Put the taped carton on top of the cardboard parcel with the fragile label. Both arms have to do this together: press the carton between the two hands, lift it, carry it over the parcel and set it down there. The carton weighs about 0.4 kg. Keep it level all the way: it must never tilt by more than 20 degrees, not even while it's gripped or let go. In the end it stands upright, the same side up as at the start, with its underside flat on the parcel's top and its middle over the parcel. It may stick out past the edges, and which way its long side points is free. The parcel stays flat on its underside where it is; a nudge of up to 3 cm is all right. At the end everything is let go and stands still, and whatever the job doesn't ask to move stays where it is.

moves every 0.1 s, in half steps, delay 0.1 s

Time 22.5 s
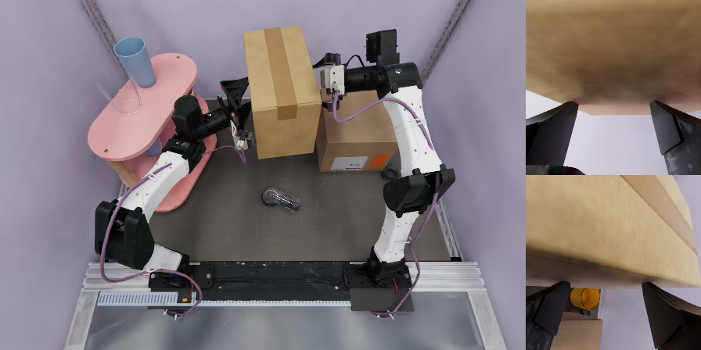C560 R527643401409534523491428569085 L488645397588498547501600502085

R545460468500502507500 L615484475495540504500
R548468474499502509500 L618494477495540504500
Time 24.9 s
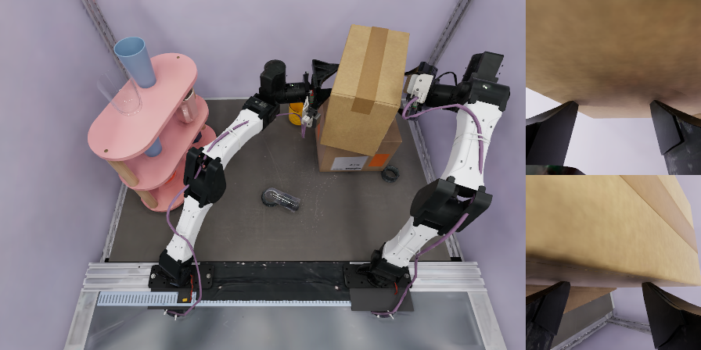C560 R585649400427535558520429568085 L547652413600498504502600503085

R472510496498486513500 L546560442482518512500
R472512496497486515500 L546564442480518513500
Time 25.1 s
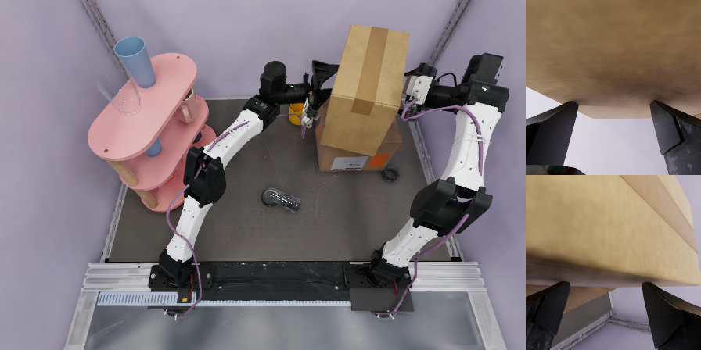C560 R585650400427535559520428567085 L547652413600498503502600504085

R472516496496486514500 L548570443480518513500
R470518495496486514500 L548572443478516514500
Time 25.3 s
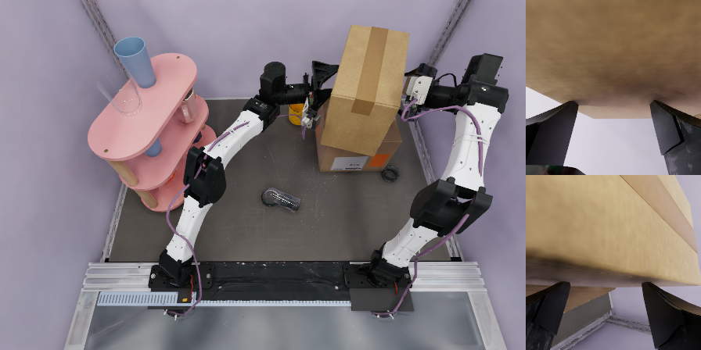C560 R585650400427535559520428567085 L547652413600497503503600505085

R470516495494486516500 L545570443476516515500
R470516495493486514500 L545570443475516517500
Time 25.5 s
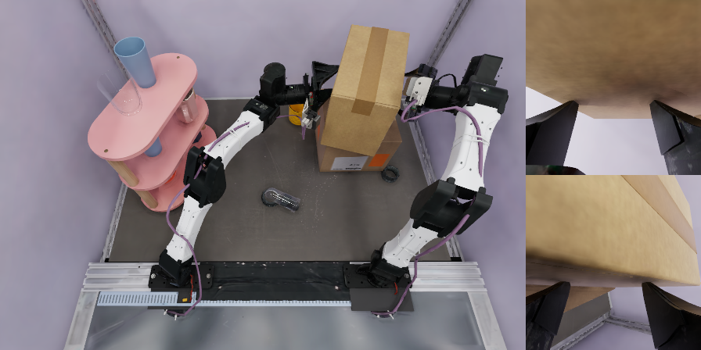C560 R585650400427534559520427566085 L547652413600496503504600506085

R470516495493486514500 L546570444475516517500
R470516495493486514500 L546570444475516517500
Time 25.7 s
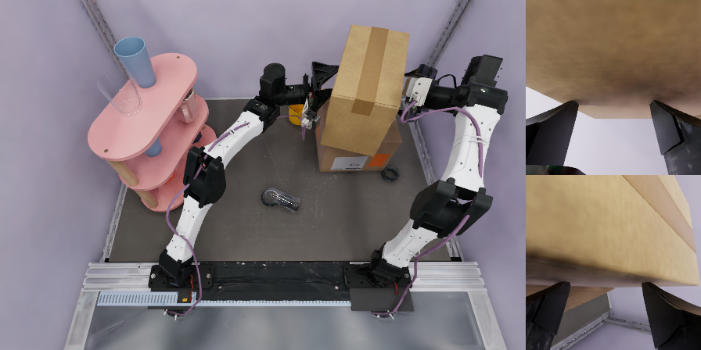C560 R585650400427534559519427566085 L547652413600496503504600506085

R470516495493486514500 L546570444475516517500
R470516495493486514500 L546570444475516517500
R470516495493486514500 L546570444475516517500
R470516495493486514500 L546570444475516517500
R488518497491494511500 L528564468475508517500
R507522500489500505500 L512558493475498517500
R516524501489504502500 L501556506475494517500
R527522503488506499500 L481548521476490515500
R538520504488510497500 L460540538474484514500
R549508494488510497500 L446530534474484514500
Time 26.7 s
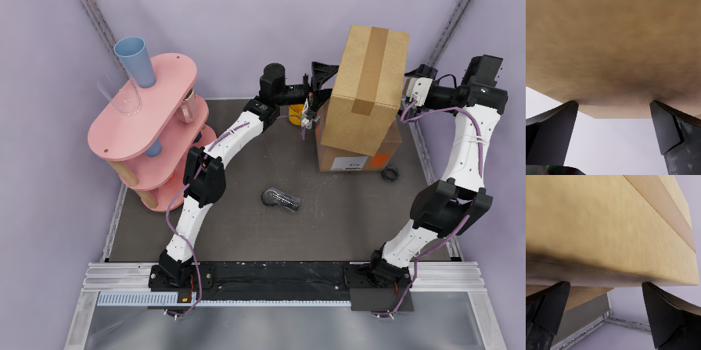C560 R585650400427534559519427566085 L547652413600496503504600506085

R562498486488510497500 L434516531474484514500
R556496465488508497500 L429502499477488513500
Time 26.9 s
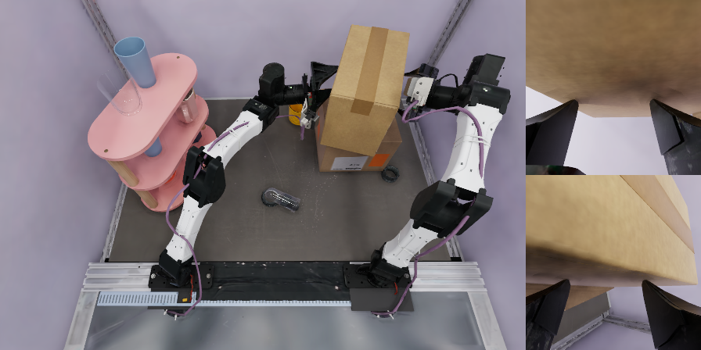C560 R586648399427534559519427565085 L547654414600497503503600504085

R548506450486506500500 L428484471482490509500
R537522441481506504500 L428466457487492506500
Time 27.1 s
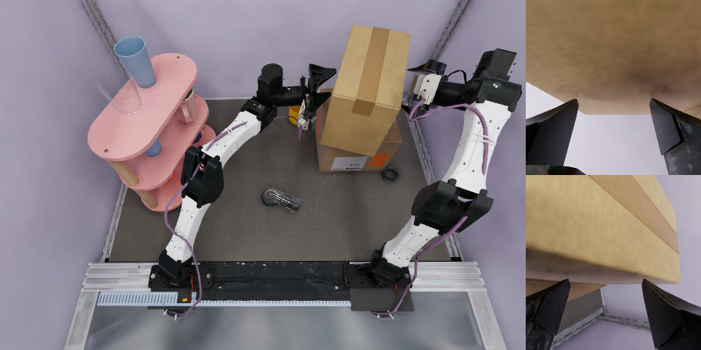C560 R587643397427534560517425563085 L544656412600500502500600500085

R531526456482506502500 L442458469493490503500
R520498448486506503500 L451442462494492501500
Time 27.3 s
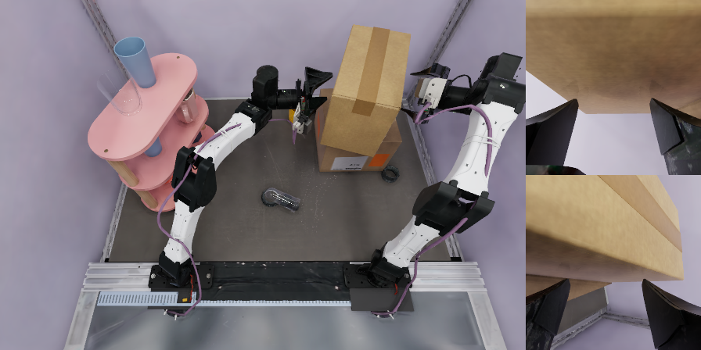C560 R588644393426534559518426565085 L541653407600501501499600499085

R509470439490504501500 L460442452493492503500
R511472447490506501500 L463468466489490505500
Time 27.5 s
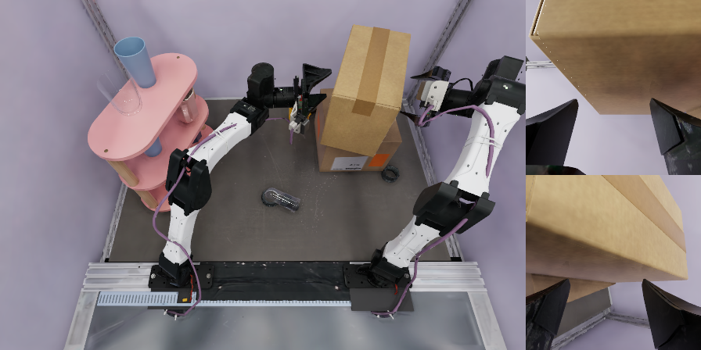C560 R588643390426534558518427566085 L539647404600499500501600502085

R517488461488506499500 L469482482488490507500
R523510477486508500500 L474502500486488507500
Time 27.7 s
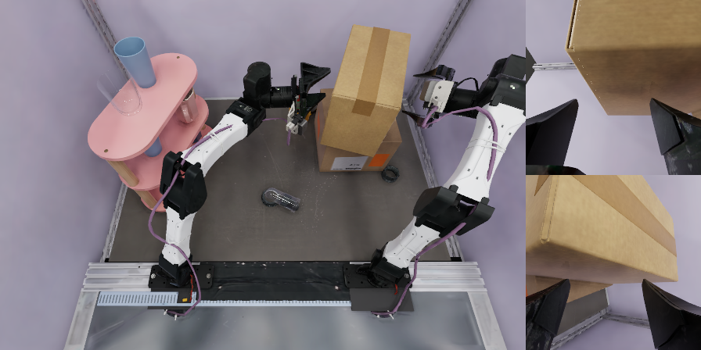C560 R586638387425532558518425564085 L538642400600498499502600504085

R532524492483508501500 L478524514482488509500
R536528500484508499500 L480532520481486511500
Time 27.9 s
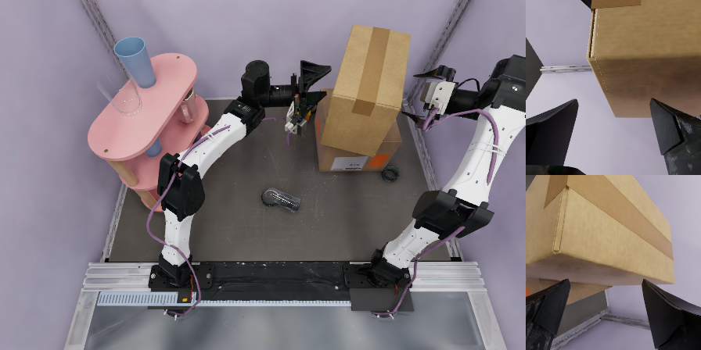C560 R585637385425532558518426564085 L538640398600497498503600505085

R534526503486508500500 L480532520481486511500
R526524505487504498500 L480528520482486509500
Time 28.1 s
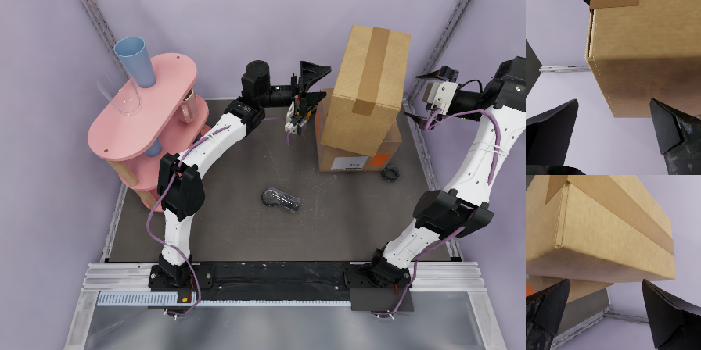C560 R587637384426532559519426565085 L538641398600498498502600504085

R515524503487502498500 L480518516486488507500
R507516497489500498500 L483504511492490504500
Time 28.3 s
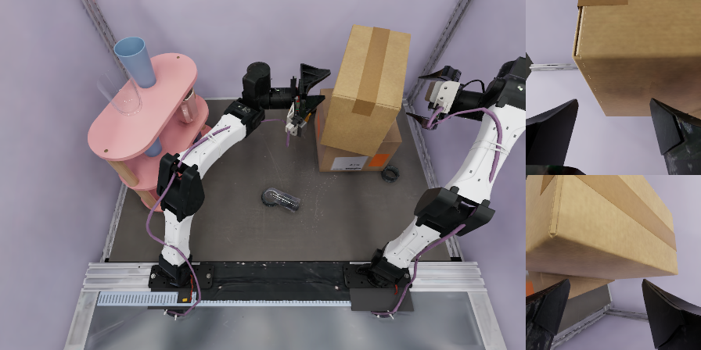C560 R589639385427533560520427566085 L537644399600500500500600500085

R502508494493500500500 L488496507496494502500
R498502492494498501500 L491494506
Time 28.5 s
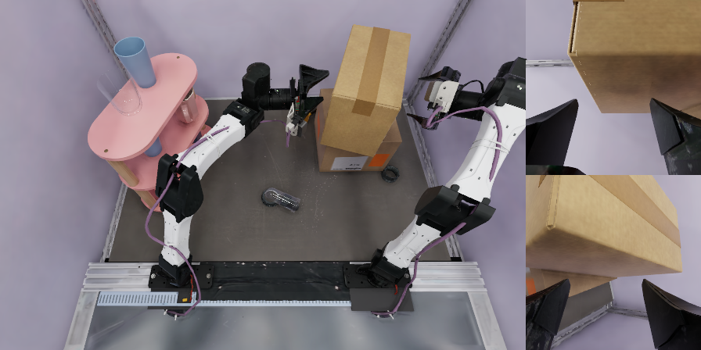C560 R590640386428535560520428567085 L536644399600502502498600498085

R497502493 L497500505
R497500493 L499502504
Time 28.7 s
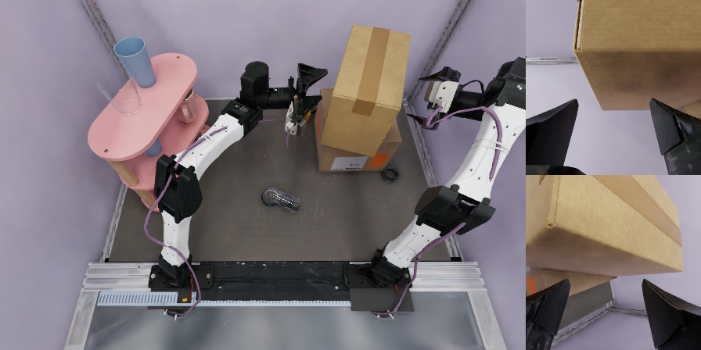C560 R590640385428535560520428567085 L535644399600502503498600497085

R496500492
R496500492
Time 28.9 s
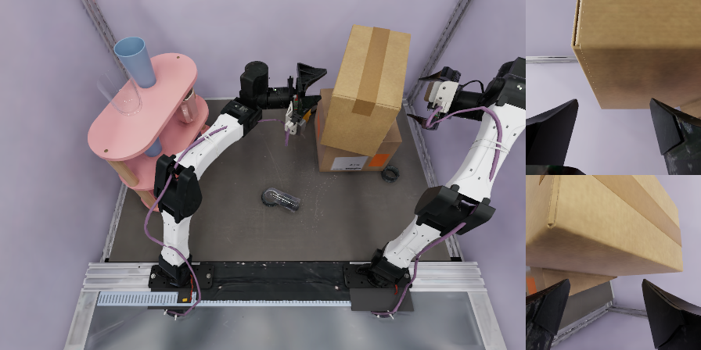C560 R590640385428536560520428567085 L535644400600502504498600497085

R496500492
R497500493
R496500492
R497500493
R497500493
R497500493
R497500493
R497500493
R497500493
R497500493
R497500493
R497500493
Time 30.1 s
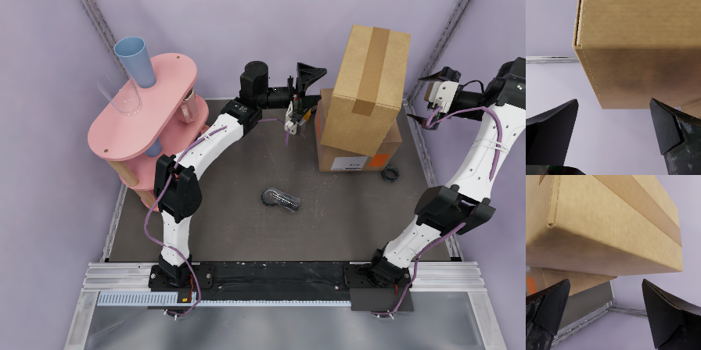C560 R590640385428536560520428567085 L535644400600502504498600497085

R497500493 L503504502
R497500493 L502506501
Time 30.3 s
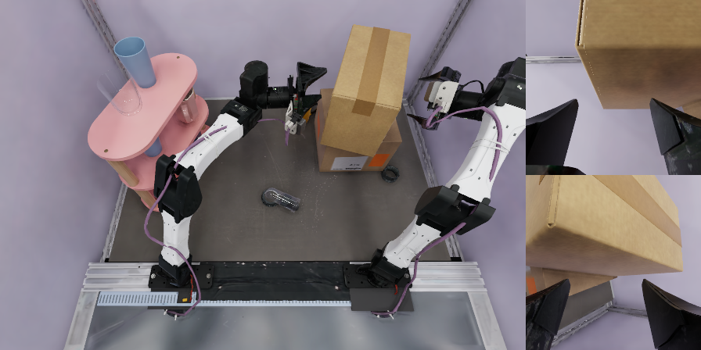C560 R590640385428536560520428567085 L535643400600502504498600498085

R497500493 L503506502
R497502493 L503508502
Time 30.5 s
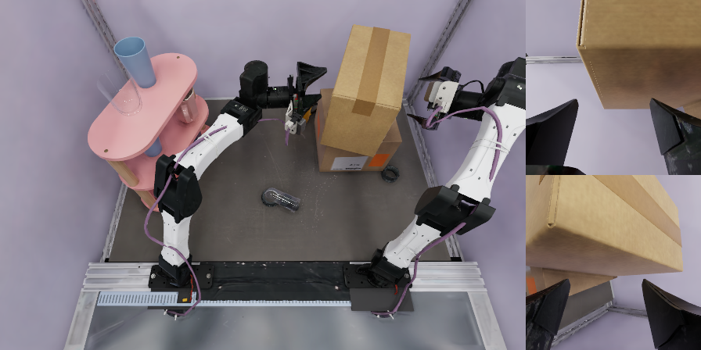C560 R590640385428536560520428567085 L535643400600501504499600498085

R497500493 L502508501
R496500492 L502508501
R497502493 L501504498
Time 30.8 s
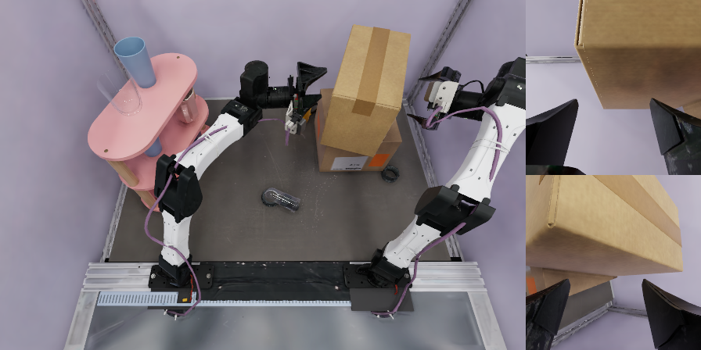C560 R590640385428536560520428567085 L535643400600502504499600498085

R497502493 L500504500
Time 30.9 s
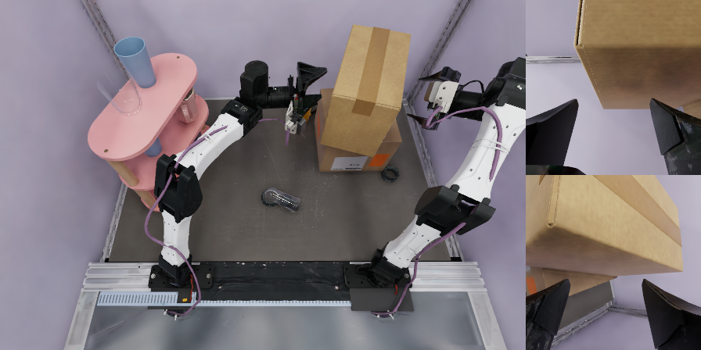C560 R590640385428536560520428567085 L535643400600502504499600498085

done
